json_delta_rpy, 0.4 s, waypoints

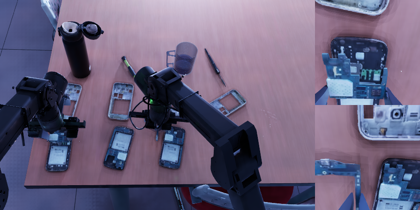R 405 -89 37, -1 -1 -100, -18 -98 1, 5. L 397 205 42, -1 3 -100, -7 -100 -3, 59. Camera 1 4 868, 51 -10 -86, -10 -99 6

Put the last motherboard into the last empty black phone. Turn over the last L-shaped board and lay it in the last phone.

{"right": {"position": {"x": 0.0, "y": 0.0, "z": -0.2}, "grip": 0.00}, "left": {"position": {"x": 1.5, "y": 1.2, "z": -13.8}, "rotation": {"roll": -0.5, "pitch": -0.5, "yaw": -1.5}, "grip": 0.60}}
